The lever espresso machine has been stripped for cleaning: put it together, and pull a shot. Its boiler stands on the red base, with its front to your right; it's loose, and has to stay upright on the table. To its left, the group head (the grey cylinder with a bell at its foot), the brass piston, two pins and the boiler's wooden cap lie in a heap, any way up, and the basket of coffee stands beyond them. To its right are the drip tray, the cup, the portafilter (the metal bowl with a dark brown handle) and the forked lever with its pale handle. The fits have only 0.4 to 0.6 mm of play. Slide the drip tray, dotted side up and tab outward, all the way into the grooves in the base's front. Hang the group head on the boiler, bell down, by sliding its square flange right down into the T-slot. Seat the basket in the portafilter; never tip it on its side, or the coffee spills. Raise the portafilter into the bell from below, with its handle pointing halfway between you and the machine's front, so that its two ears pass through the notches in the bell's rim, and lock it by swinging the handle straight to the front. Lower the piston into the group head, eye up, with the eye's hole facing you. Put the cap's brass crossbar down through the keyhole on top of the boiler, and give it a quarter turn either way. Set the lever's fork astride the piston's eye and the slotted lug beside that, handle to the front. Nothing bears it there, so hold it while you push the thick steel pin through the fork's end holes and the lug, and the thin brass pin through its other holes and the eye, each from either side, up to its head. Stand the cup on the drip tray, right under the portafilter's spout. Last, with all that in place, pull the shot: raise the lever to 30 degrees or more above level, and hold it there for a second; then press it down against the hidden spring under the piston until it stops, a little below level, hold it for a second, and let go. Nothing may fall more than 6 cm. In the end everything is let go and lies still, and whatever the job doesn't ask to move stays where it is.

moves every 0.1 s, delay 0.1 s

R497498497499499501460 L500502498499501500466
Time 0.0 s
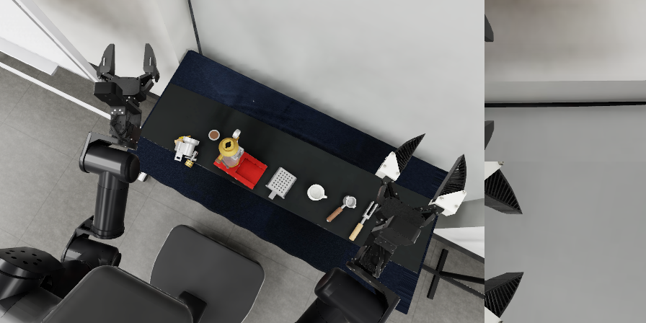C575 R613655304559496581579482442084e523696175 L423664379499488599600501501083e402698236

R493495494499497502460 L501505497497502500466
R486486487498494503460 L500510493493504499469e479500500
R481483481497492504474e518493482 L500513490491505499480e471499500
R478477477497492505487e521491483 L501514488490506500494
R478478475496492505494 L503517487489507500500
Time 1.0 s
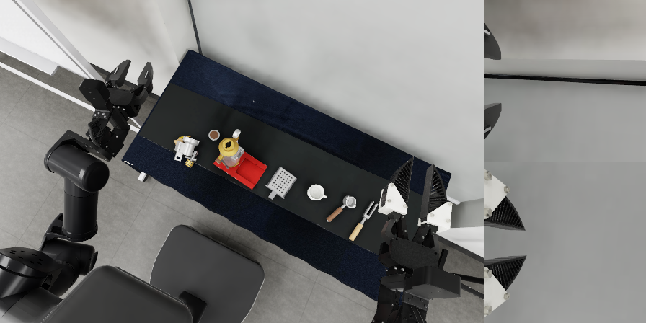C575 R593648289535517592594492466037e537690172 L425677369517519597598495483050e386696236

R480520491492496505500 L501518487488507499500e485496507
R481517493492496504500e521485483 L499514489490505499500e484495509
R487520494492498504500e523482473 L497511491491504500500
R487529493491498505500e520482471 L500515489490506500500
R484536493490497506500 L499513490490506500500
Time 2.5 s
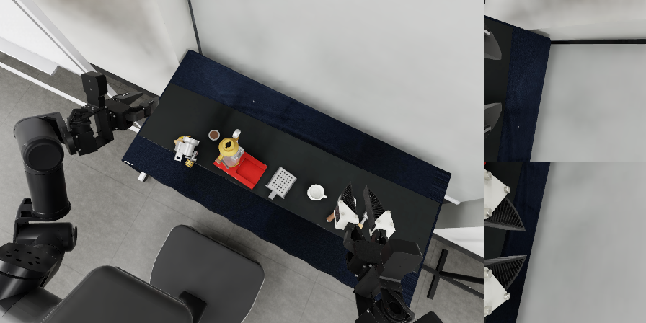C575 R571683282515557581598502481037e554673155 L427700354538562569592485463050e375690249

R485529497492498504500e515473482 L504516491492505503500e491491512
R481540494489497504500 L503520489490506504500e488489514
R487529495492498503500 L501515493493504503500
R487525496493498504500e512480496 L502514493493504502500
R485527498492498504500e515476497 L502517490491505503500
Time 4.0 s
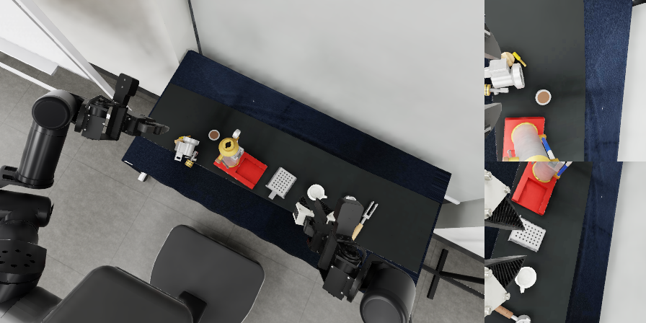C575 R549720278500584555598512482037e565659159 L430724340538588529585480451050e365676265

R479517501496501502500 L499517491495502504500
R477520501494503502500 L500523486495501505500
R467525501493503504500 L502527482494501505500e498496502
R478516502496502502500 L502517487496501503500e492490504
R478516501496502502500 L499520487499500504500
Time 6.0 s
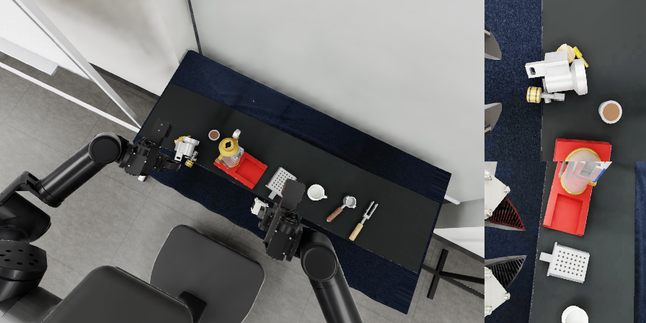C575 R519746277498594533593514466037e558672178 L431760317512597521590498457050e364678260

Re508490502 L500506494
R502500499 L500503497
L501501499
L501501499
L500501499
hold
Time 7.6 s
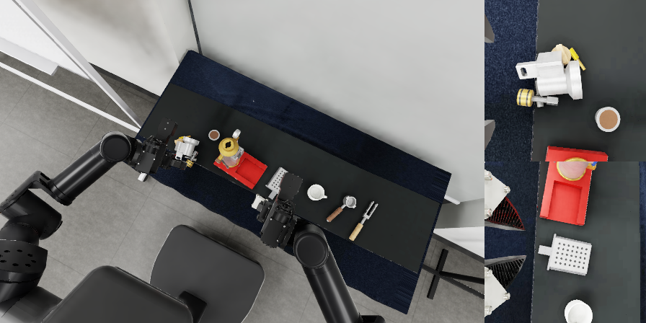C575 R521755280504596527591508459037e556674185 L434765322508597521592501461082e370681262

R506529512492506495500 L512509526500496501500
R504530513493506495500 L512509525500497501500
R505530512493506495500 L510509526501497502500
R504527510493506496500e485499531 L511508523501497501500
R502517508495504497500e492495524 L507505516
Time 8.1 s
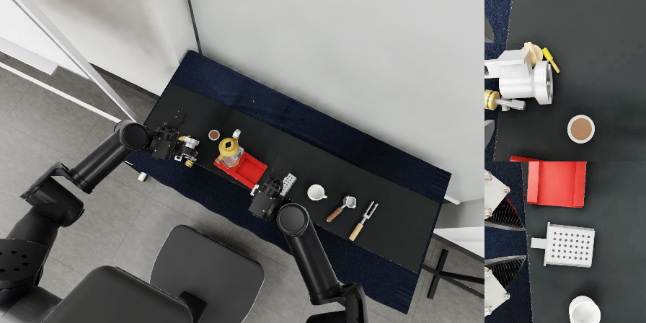C575 R524770286514598513586495449037e548677200 L439771334505597523594503466082e383681270

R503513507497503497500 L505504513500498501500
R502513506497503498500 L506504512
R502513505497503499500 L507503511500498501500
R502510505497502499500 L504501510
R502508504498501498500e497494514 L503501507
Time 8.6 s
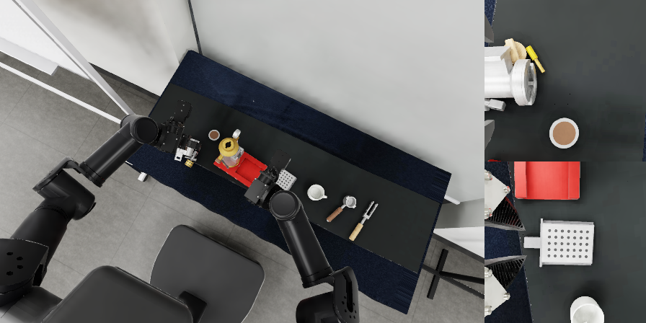C575 R525777289518598506582489444037e543676209 L442773340502597523595505469082e390679274

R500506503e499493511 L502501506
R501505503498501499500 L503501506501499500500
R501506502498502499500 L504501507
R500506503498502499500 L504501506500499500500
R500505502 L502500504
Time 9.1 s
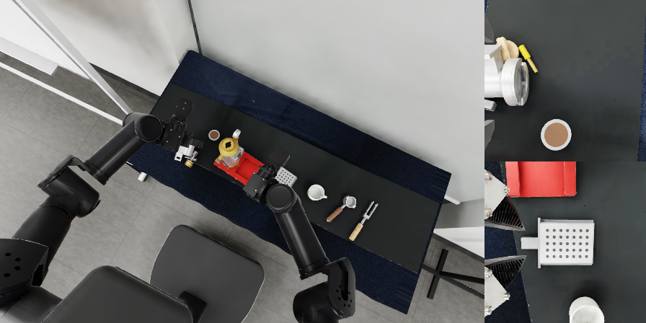C575 R526779290520598503581486443037e541674214 L443774343502597523595505470082e393678275

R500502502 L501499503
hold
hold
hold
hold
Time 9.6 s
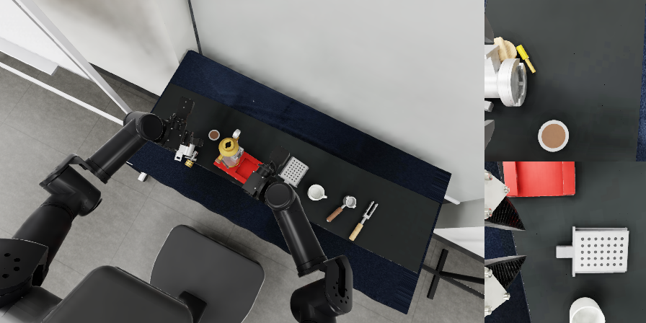C575 R526781290520598502580485442037e540674216 L443775344501597523596505471082e394678276

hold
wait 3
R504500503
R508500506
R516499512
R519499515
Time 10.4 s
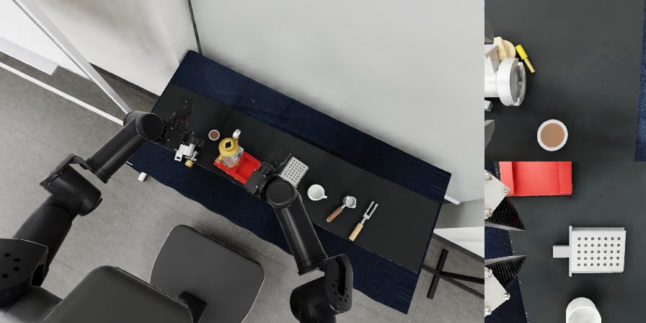C575 R527781291520598502580485443037e539673217 L443774344502597523596505471082e395678276

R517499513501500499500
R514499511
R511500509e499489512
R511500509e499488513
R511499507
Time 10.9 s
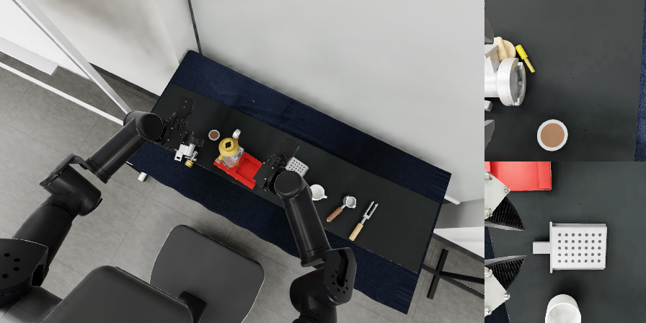C575 R534781298520598503581485443037e538669222 L443774344502597523596505471082e395678276

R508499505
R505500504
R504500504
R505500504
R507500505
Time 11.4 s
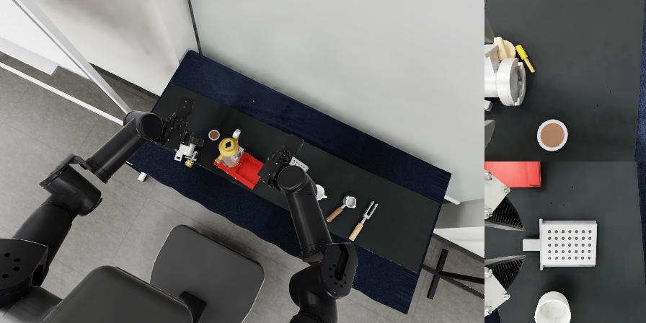C575 R537781300521598503581485443037e538666225 L443774344502597523596505471082e395678276

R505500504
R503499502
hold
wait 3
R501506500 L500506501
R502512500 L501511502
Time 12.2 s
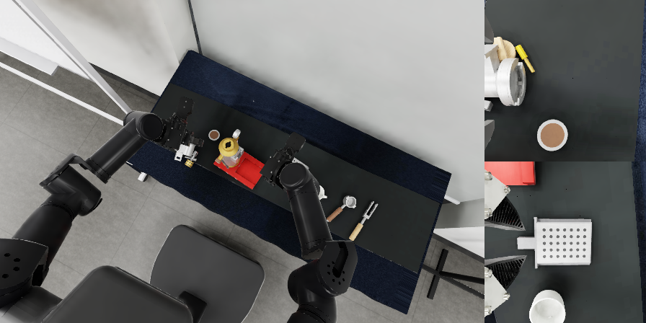C575 R539781302521598503581485443037e536665227 L443775344502597523596505471082e395678276

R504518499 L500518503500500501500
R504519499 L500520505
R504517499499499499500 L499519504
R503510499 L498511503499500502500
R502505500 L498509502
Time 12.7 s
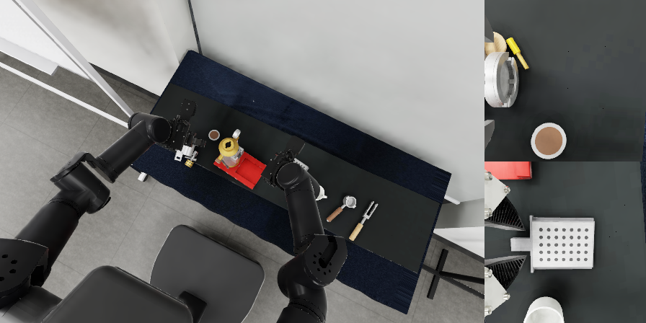C575 R540788302520598503581485443037e531665230 L444782345502597523595505471082e401676278

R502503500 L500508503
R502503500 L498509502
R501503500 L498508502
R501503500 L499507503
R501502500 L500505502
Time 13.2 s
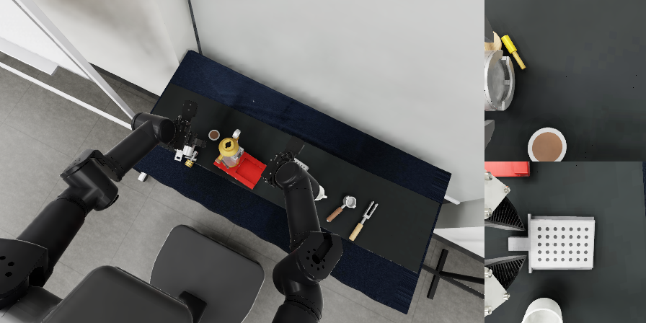C575 R541791302521598503581484444037e528665232 L444787346501597522595506470082e408674280

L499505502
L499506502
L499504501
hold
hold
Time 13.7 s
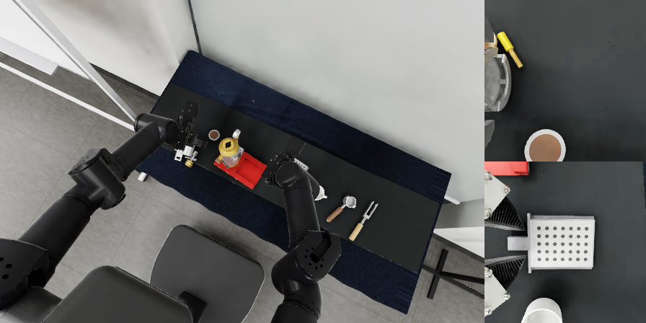C575 R541791302521598503581484444037e527665232 L444789347500598522595506470082e412673280

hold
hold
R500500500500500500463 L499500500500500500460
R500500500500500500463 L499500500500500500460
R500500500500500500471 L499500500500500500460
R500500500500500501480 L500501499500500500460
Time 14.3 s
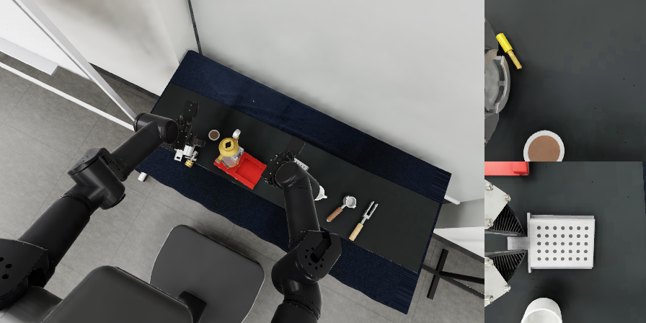C575 R541791302521598503581484444021e527665232 L444789347500597522595507470067e412673280

R500500500500500501480 L500501499500500500460
R500500499500500500480 L500500499500500500460
R499496499 L500496499
R500492499 L500491499
R501483500 L501482501
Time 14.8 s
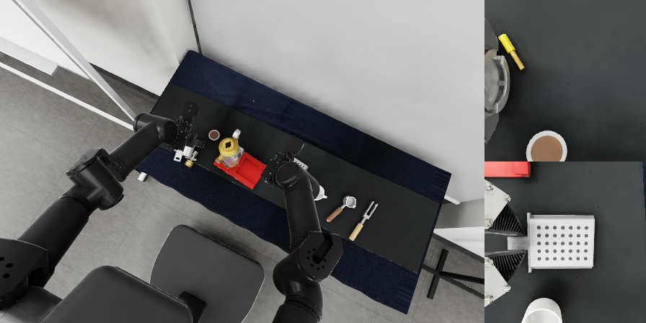C575 R541790302521598503581484444021e529665232 L443789347500598522595507470068e410673280

R501476501 L503475502
R500479502 L504477503
R500485501 L505483502
R500492501 L503491501
R500497501 L502497501
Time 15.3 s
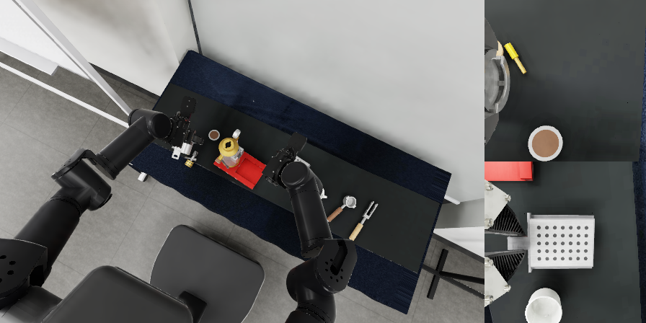C575 R541782302521598502581484444021e536664228 L443780347500597522595507470068e402675279

hold
hold
L501498501
L501498501
hold
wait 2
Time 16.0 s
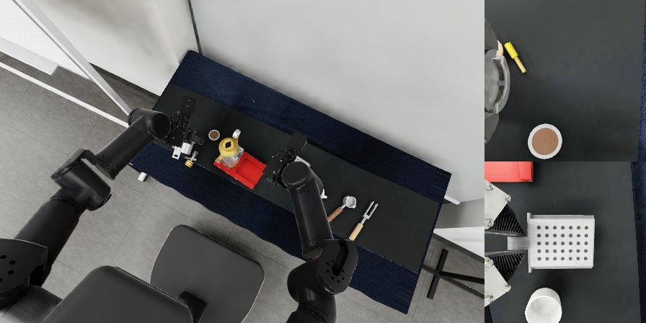C575 R541781302521598503581484444021e537664228 L444780347500597522595507470068e402675279

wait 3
R500499499500498500490
R501498499500497500490
R501495498500493500490
R501491498500489499490
R502487498500485499490
R502485497500483500490
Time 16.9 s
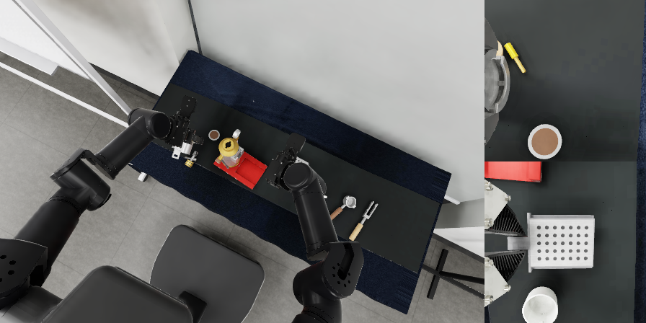C575 R541779301520598505587484453021e540663226 L444779347500597522595507470068e402675279

R503483496500481500490
R504482496501481500490
R503484496501480500490
R503486496500480499490
R503490496500480499490
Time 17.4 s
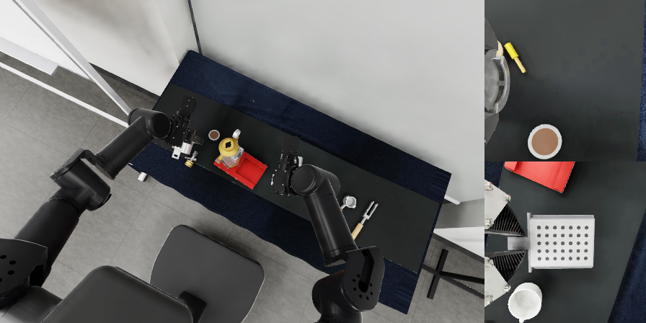C575 R541772298517598511598485484021e549657222 L444779347500597522595507470068e402675279

R502493496500481499490
R504497494500481499490
R503499495500480499490
R503500494500480499490
R503500494500481499490
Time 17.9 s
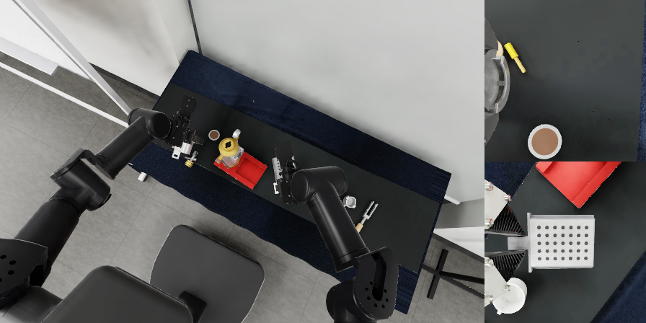C575 R541770296512598516598485515021e553652220 L444779347500597522595507470068e402675279

R503503494500481499490
R504505494500480499490
R503509493500480499490
R504512493500481499490e507497492
R503516492499481499490e505500492
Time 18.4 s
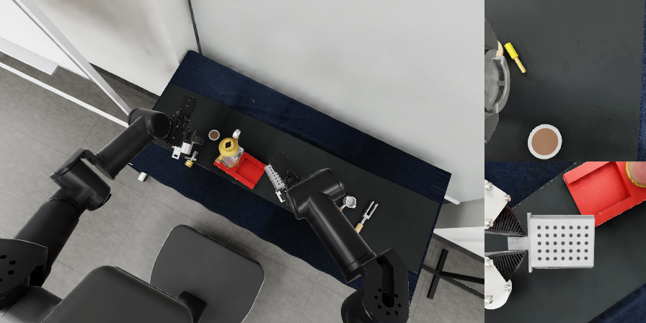C575 R542773294506598520586485549021e558647217 L444779347500597522595507470068e402675279

R502519492499481499490
R501521490499481500490
R504520492500482500490
R506512494500489499490
R504511495499492499490
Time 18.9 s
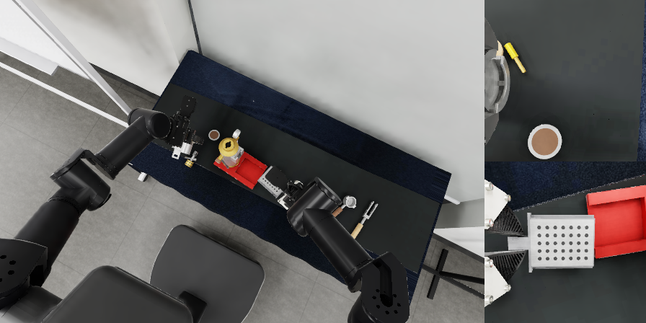C575 R541781292499598521567485573021e560647214 L444779347500597522595507470068e402675279

R500510499500492499490
R500511499500493499490
R499508498499495500490
R499508498499496500490
R499508499500497500490
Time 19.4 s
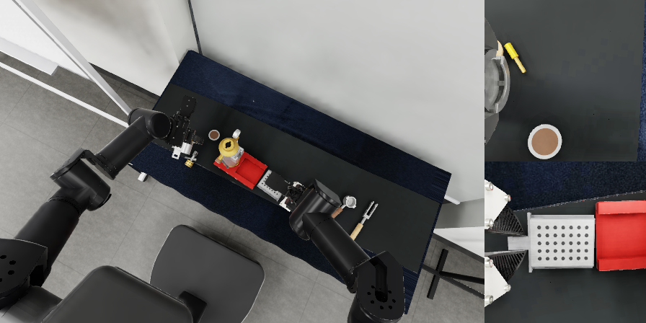C575 R542786291497598520558485580021e560648215 L444779347500597522595507470068e402675279

R498509498500497500490
R498507497
R498506499
R497505501
R498504500
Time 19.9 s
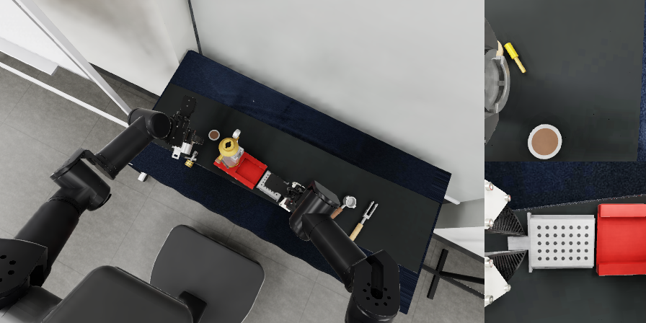C575 R542788291496598521555485582021e559650215 L444779347500597522595507470068e402675279

R498502499
hold
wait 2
R498501500500499499490
R497501501
R495501501
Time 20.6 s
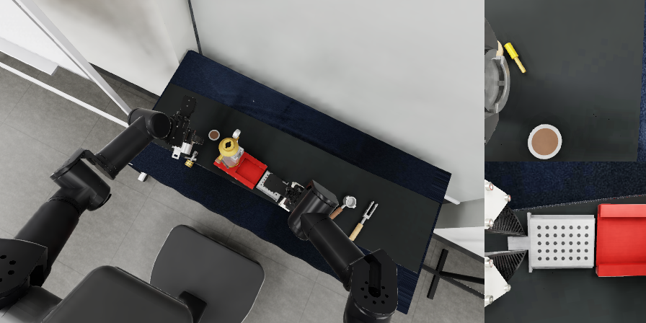C575 R541789291497598521555484582021e558650216 L444779347500597522595507470068e402675279

R496501501
R497501502
R496500502
R498499502
R498499502
